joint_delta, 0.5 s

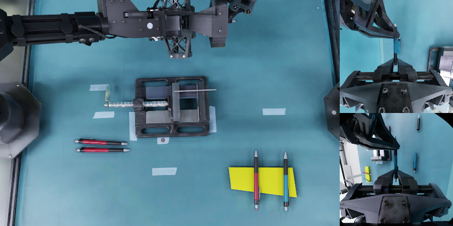R joints -48 20 5 35 77 -54, 220 -108 124, -47 34 -81, 86 0 -51, 8. L joints 16 21 1 32 41 1, 215 -28 121, 47 -35 -81, -87 0 -50, 8. Camera -156 1 782, 22 3 -98, -1 -100 -4

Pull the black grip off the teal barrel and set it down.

R500500500500500501492 L504474542508484492492
